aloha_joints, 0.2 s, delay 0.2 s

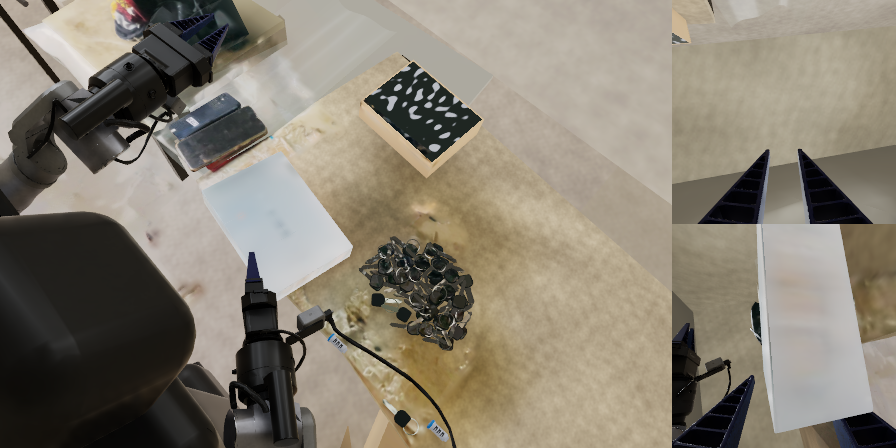R joints 7 -30 48 -123 -31 17 -19, 246 89 47, 56 78 -28, -24 -17 -95, 66. L joints 9 35 15 -142 6 52 -118, 446 384 245, 95 20 -24, -18 98 10, 29. Camera 173 -202 958, 24 26 -94, 74 -67 0
[0.154, 0.608, 0.264, -2.472, 0.108, 0.899, -2.068, 0.28, 0.122, -0.524, 0.829, -2.151, -0.544, 0.293, -0.330, 0.64]

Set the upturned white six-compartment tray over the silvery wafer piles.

[0.154, 0.608, 0.264, -2.472, 0.108, 0.899, -2.068, 0.29, 0.174, -0.530, 0.794, -2.237, -0.485, 0.405, -0.342, 0.64]
